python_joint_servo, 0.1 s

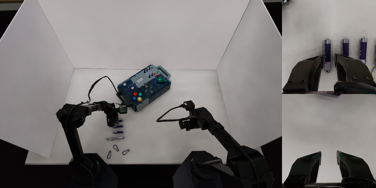R joints 9 -23 55 -1 57 0, 196 -259 154, 0 -1 -100, -17 98 -1, 29. L joints -11 21 36 -26 34 95, 308 172 19, -5 -25 -97, -100 -5 7, 22. Camera -127 5 1078, 51 0 -86, -3 -100 -2
right.servo_j([0.165, -0.399, 0.951, -0.021, 1.001, 0.004])
right.gripper.move(0.029)
left.servo_j([-0.189, 0.375, 0.635, -0.460, 0.596, 1.656])
left.gripper.move(0.022)

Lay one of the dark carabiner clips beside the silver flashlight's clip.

right.gripper.move(0.030)
left.servo_j([-0.202, 0.223, 0.682, -0.377, 0.685, 1.513])
left.gripper.move(0.036)
